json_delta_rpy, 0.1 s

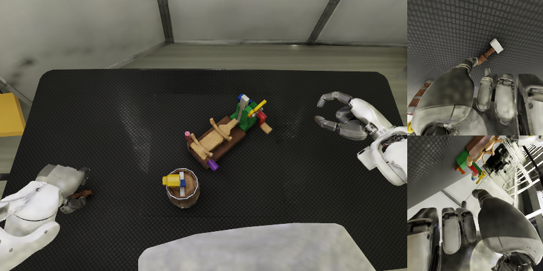R 546 -247 146, 28 82 -49, -95 32 -2, 30, tips -41 -78 199, -37 -113 198, -18 -77 99, 1 -78 93, 19 -85 82. L 357 380 43, -2 15 -99, 99 17 1, 32, tips -48 78 197, -47 119 198, -21 74 101, -1 77 95, 18 83 84. Camera 176 52 786, 42 0 -91, 1 -100 0

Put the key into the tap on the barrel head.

{"right": {"grip": 0.34}, "left": {"position": {"x": 0.1, "y": -0.2, "z": -3.8}, "grip": 0.36}}
